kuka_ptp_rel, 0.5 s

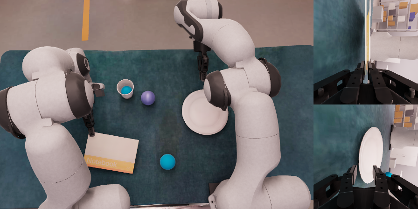R joints 5 63 -1 -61 5 64 49, 505 -184 60, -87 0 -50, -50 0 87, 32. L joints 10 36 -1 -118 0 83 44, 284 291 76, -93 -16 -33, -33 -6 94, 6. Camera 29 45 1151, 31 -2 -95, -6 -100 0

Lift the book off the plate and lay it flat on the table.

R: GRIP(31.7)
L: PTP_REL {A1 -0.11, A2 -0.52, A3 0.11, A4 -2.52, A5 -0.05, A6 6.34, A7 0.22}
L: GRIP(0.0)
